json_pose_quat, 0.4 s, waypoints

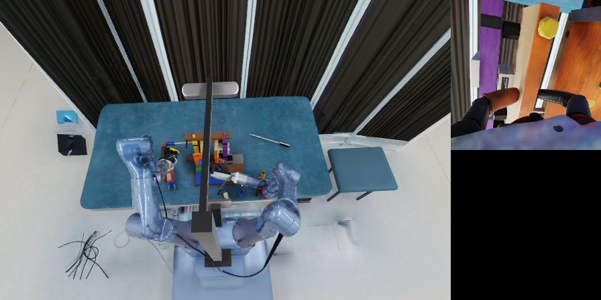R 394 0 143, 99 15 1, -15 97 -17, 18, tips 4 104 105, -8 121 133, -13 79 74, -29 85 66, -47 88 59. L 456 256 232, 94 18 30, 30 6 -95, 18, tips -4 105 106, 14 125 133, 23 76 91, 36 82 75, 55 87 71. Camera -157 -29 1265, 47 -2 -88, -5 -100 -1
{"right": {"position": [0.394, 0.000, 0.143], "rotation": [0.711, -0.112, 0.694, -0.006], "gripper": 0.018, "thumb": [0.004, 0.104, 0.105], "index": [-0.008, 0.121, 0.133], "middle": [-0.013, 0.079, 0.074], "ring": [-0.029, 0.085, 0.066], "little": [-0.047, 0.088, 0.059]}, "left": {"position": [0.456, 0.256, 0.232], "rotation": [0.623, -0.454, 0.376, -0.514], "gripper": 0.018, "thumb": [-0.004, 0.105, 0.106], "index": [0.014, 0.125, 0.133], "middle": [0.023, 0.076, 0.091], "ring": [0.036, 0.082, 0.075], "little": [0.055, 0.087, 0.071]}}

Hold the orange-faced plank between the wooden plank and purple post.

{"right": {"position": [0.395, 0.000, 0.137], "rotation": [0.709, -0.111, 0.696, -0.005], "gripper": 0.000, "thumb": [0.004, 0.103, 0.105], "index": [-0.008, 0.120, 0.133]}, "left": {"position": [0.456, 0.252, 0.232], "rotation": [0.620, -0.453, 0.378, -0.517], "gripper": 0.000, "thumb": [-0.003, 0.105, 0.107], "ring": [0.036, 0.082, 0.076]}}
